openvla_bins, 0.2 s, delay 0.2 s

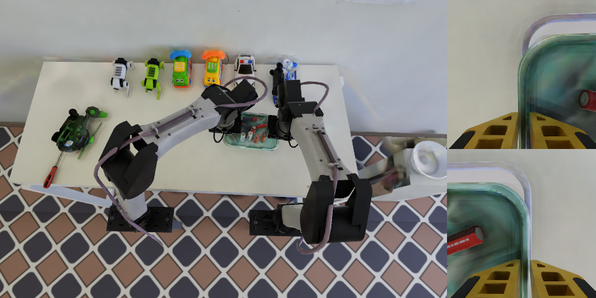R 182 -54 820, 3 11 99, 99 11 -4, 6. L 6 -74 825, 3 9 100, 99 11 -4, 6. Camera 855, 0 -32 -95

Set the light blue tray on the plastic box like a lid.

128 128 128 128 128 128 0 128 128 128 128 128 128 0
